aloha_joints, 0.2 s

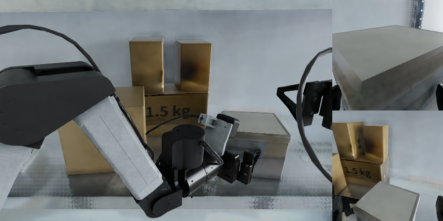R joints 10 22 31 -12 -11 -1, 238 -234 235, 93 36 -5, 36 -93 0, 98. L joints -59 123 57 66 -13 -1, 316 -148 73, 69 -73 -1, -73 -69 1, 98. Camera -160 4 369, 92 2 -40, 1 -100 -1
[-1.035, 2.141, 0.988, 1.145, -0.222, -0.012, 1.00, 0.174, 0.383, 0.539, -0.204, -0.198, -0.010, 1.00]

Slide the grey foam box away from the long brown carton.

[-1.020, 2.251, 1.210, 0.989, -0.216, -0.013, 1.00, 0.174, 0.383, 0.539, -0.204, -0.198, -0.010, 1.00]
